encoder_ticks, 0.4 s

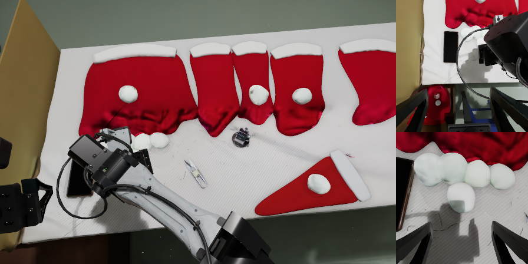R joints 49 136 122 -55 18 36, 397 151 96, 46 7 -89, 17 -99 1, 76. L joints 13 78 99 -84 7 11, 279 275 320, 48 -1 -88, 1 -100 2, 80. Camera 151 -14 748, 45 -4 -89, -10 -99 -1
2607,3592,3440,1422,2247,2457,76,2199,2931,3178,1094,2128,2172,80

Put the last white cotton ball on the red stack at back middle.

2600,3633,3468,1430,2254,2478,76,2199,2931,3178,1094,2128,2172,80
